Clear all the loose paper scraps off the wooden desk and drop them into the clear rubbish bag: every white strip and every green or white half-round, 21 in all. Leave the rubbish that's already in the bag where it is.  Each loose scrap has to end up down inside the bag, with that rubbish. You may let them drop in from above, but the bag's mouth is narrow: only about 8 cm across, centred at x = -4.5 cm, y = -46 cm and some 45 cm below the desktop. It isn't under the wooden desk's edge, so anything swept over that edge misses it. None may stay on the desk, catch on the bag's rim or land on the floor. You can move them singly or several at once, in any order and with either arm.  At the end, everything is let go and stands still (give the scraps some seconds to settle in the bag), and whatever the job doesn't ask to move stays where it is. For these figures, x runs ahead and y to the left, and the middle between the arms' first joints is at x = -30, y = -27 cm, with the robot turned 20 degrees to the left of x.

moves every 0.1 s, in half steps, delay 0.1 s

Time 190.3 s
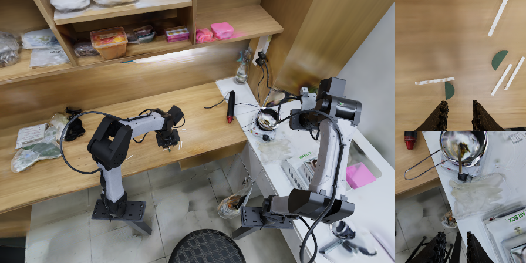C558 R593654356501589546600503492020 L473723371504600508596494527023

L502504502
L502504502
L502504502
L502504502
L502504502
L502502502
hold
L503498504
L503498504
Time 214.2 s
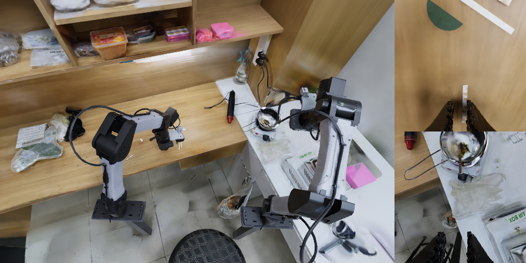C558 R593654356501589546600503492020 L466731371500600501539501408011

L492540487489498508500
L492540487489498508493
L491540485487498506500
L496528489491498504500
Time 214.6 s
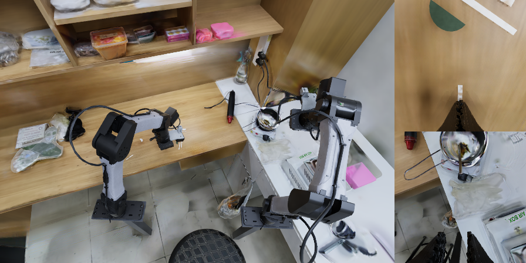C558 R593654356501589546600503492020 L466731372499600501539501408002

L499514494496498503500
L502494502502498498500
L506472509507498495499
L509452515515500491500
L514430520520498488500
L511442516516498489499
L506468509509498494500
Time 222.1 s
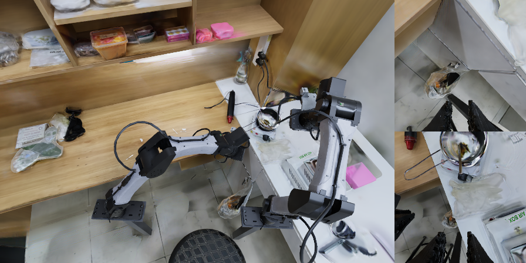C558 R593654356501589546600503492020 L548718367543586526587467464016

L309534635458416526500
L263534639450400527500
L311526602459422522500
L299522579457418520500
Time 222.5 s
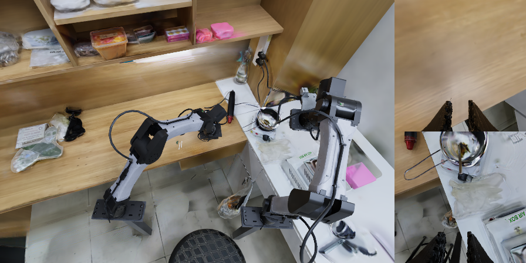C558 R593654356501589546600503492020 L516721392522594525596475512016

L307518545457420518500
L305514525455420518500
L320510515458426516500
L365506498468444512500
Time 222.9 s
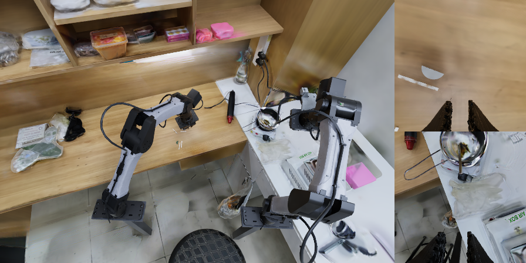C558 R593654356501589546600503492020 L487723403507599515584486552016

L433504476475470507500
L484502466482488503500
L504502467488496502500
L503502473490498500500
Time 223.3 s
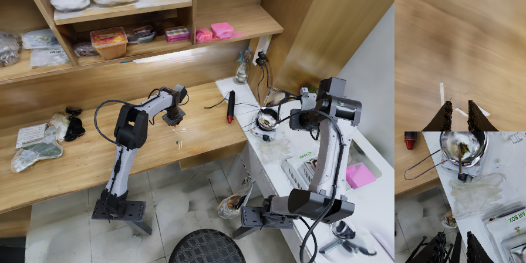C558 R593654356501589546600503492020 L478723403502600510577492564016

L500502476490498500500
L498502478490498500500
L498502480490498500500
L501500484494500499500
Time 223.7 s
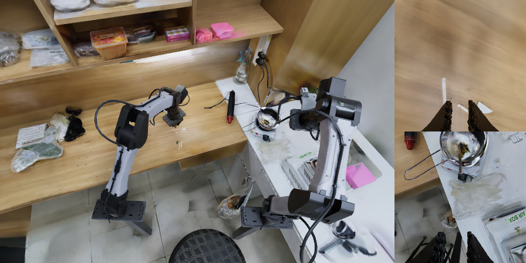C558 R593654356501589546600503492020 L478724401502600507576494564016

L502500489
L503500495
hold
hold
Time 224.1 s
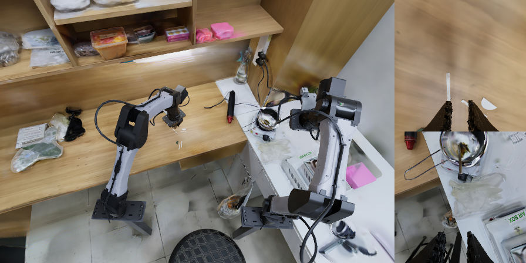C558 R593654356501589546600503492020 L478724400502600506576494565016

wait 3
L497518494494500503505
L494538491491500506505
L492548489489500506500
L492554487487500508500
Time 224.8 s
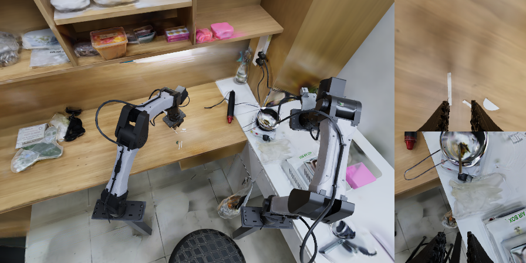C558 R593654356501589546600503492020 L478727400501600503576497565021

L492546489489500506500
L492538491491500506500
L495532493493500505500
L494534491493500505500
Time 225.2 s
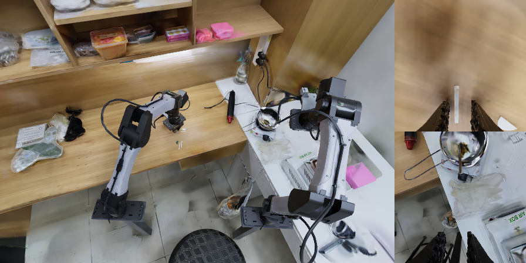C558 R593654356501589546600503492020 L477731398499600500576501565021

L492540489491500506500
L492546487489500506500
L492546487489500506495
L492550487489500506495
L489550486489500508491
L489550486489500508493
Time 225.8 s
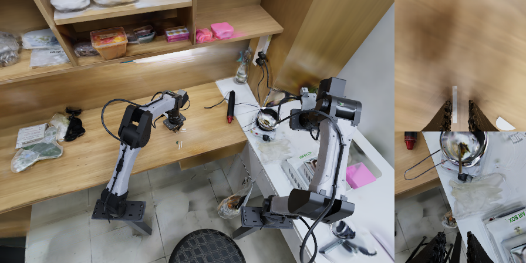C558 R593654356501589546600503492020 L478731399500600500576500565014

L489550484489500508493
L489552486489500508500
L489552486489500508494
L489552486489500508500
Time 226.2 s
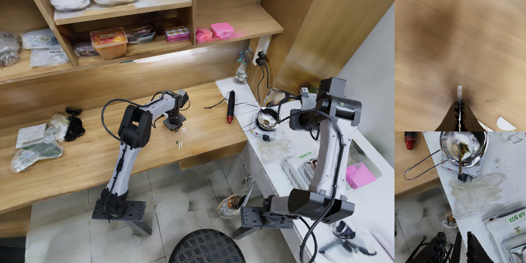C558 R593654356501589546600503492020 L478731398499600499576501565002

L492534491493500505500
L495514497498500502500
L498494502502500500500
L501472508508500497499
L504452511511500494499
L507430515517500493499
L507434515515500493499
L504440513515500493499
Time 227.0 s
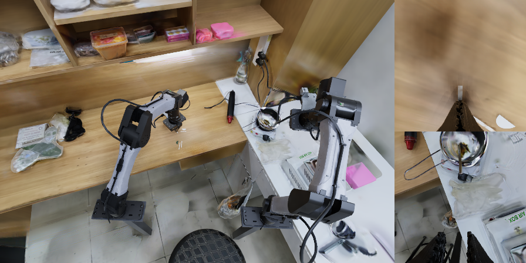C558 R593654356501589546600503492020 L478728399500600501576499565002

L502454510511500494499
L501464508509500496499
L501466508508500497499
L501466508509500496499
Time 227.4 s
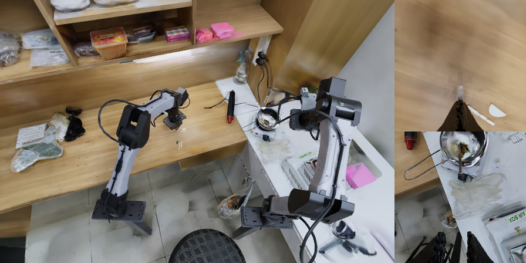C558 R593654356501589546600503492020 L478727399501600502576498564002

L501466508509500496499
L501468508508500497499
L502476510508500497499
L501490508
L501498506
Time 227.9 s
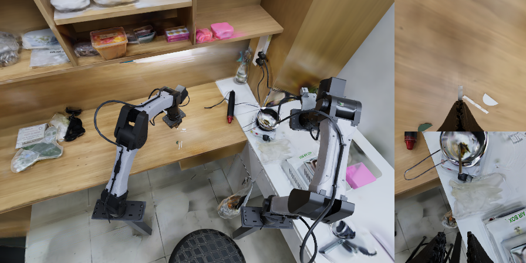C558 R593654356501589546600503492020 L478723400503600505576495564002

L501502504
L501502504
L501502504
L501502504
L501502504
L501502504
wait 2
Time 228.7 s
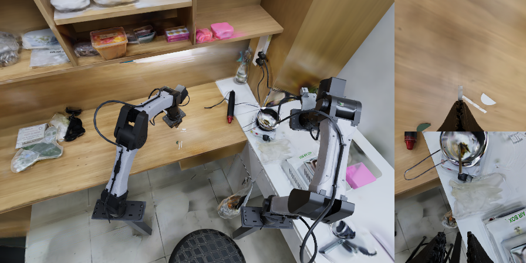C558 R593654356501589546600503492020 L479723400503600506576494564002

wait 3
L506502499500504500499
L524502496504514499499
L553502490508530499499
L590502481515552495499
L624502469521570494499
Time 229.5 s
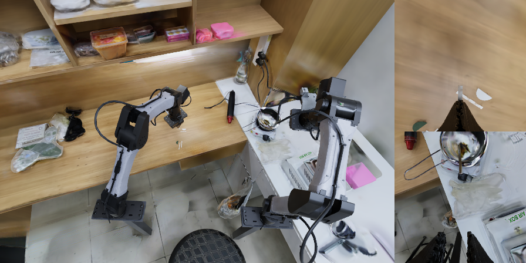C558 R593654356501589546600503492020 L484722399505600508582491557002

L647500457527586493499
L665492447533598492499
L677484435539606489499
L685478421544614486499
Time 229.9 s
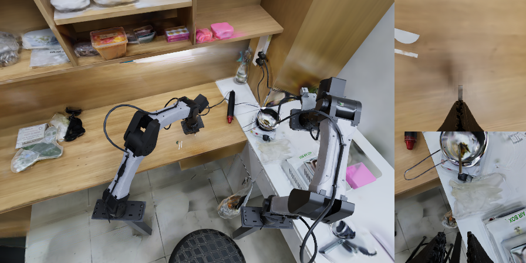C558 R593654356501589546600503492020 L510724388514598515598484512002

L686472405548616485499
L685464391552618482499
L682454381555616480499
L670450373557612477499
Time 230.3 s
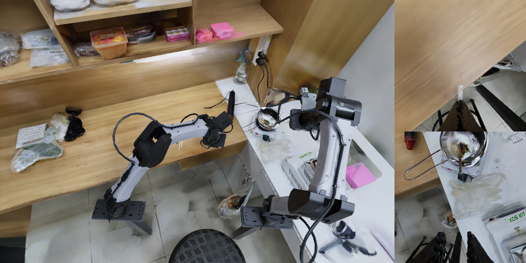C558 R593654356501589546600503492020 L539723367532593519585481451002

L653446370555604476499
L632446374552594474499
L613444384548582473499
L591446400544568474499
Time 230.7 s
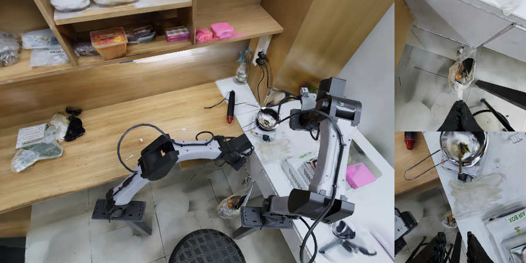C558 R593654356501589546600503492020 L559720342549586516548490413002

L576448425536554475499
L555454455529536479499
L538460485519522482499
L523466506514510485499
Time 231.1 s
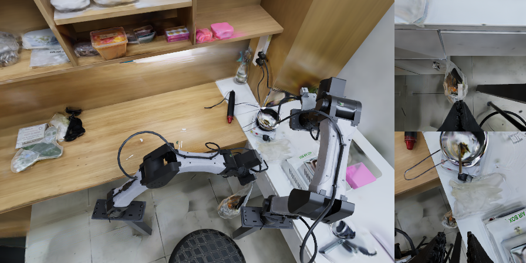C558 R593654356501589546600503492020 L567717329557581513525498403002

L518468511510504488499
L516470511508502488499
L514470512508502488499
L516470509506502489499
